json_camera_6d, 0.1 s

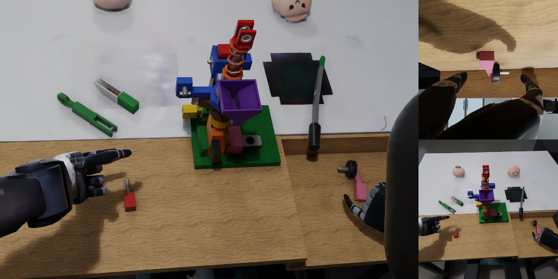R 332 128 1022, -8 -34 94, -99 -8 -11, 69, tips -3 83 171, -6 168 185, -16 93 120, -33 96 122, -55 97 120. L -147 21 793, 81 -26 53, -54 0 84, 46, tips -1 105 160, -1 173 167, 8 104 106, 27 105 107, 46 109 110. Camera 849, 13 -54 -83
{"right": {"position": [0.332, 0.128, 1.022], "rotation": [-0.111, 0.937, 0.332, -0.991, -0.079, -0.109], "gripper": 0.069, "thumb": [-0.003, 0.083, 0.171], "index": [-0.006, 0.168, 0.185], "middle": [-0.016, 0.093, 0.120], "ring": [-0.033, 0.096, 0.122], "little": [-0.055, 0.097, 0.120]}, "left": {"position": [-0.147, 0.021, 0.793], "rotation": [0.221, 0.965, 0.140, -0.544, 0.003, 0.839], "gripper": 0.046, "thumb": [-0.001, 0.105, 0.160], "index": [-0.001, 0.173, 0.167], "middle": [0.008, 0.104, 0.106], "ring": [0.027, 0.105, 0.107], "little": [0.046, 0.109, 0.110]}}

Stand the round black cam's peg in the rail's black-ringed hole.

{"right": {"position": [0.333, 0.128, 1.036], "rotation": [-0.105, 0.938, 0.331, -0.991, -0.073, -0.109], "gripper": 0.047, "thumb": [-0.003, 0.087, 0.171], "index": [-0.005, 0.155, 0.186], "middle": [-0.016, 0.093, 0.120], "ring": [-0.033, 0.096, 0.122], "little": [-0.055, 0.097, 0.120]}, "left": {"position": [-0.147, 0.021, 0.793], "rotation": [0.220, 0.965, 0.140, -0.544, 0.003, 0.839], "gripper": 0.051, "thumb": [-0.001, 0.105, 0.160], "index": [-0.001, 0.173, 0.167], "middle": [0.008, 0.104, 0.106], "ring": [0.027, 0.105, 0.107], "little": [0.046, 0.109, 0.110]}}
